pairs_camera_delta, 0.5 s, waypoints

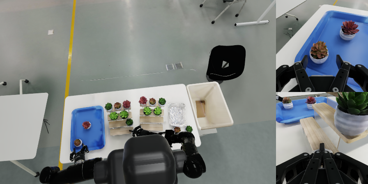R -60 326 1268, -86 -8 51, 32 -86 39, 0. L -473 436 1215, -38 -41 83, 88 -43 18, 70. Camera 1356, -1 -41 -91

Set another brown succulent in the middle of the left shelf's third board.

R: position x=+0 y=+0 z=+0 | L: position x=-24 y=-4 z=+51 rotation rx=+0.3 ry=-0.1 rz=-1.1 grip=-1
